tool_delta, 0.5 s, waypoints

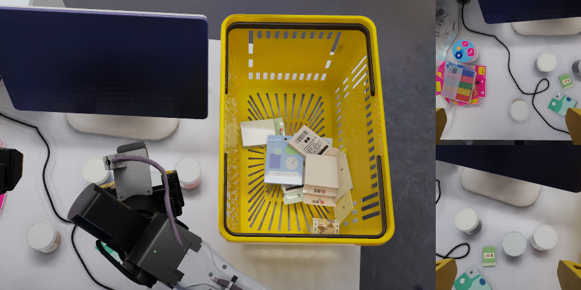R -128 855 237, -13 72 69, 98 -2 21, 74. L -360 773 254, 5 89 46, 99 1 -12, 94. Camera 1088, 0 94 33, 100 0 0

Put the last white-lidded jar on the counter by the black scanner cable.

R467617383503487501501 L500500500
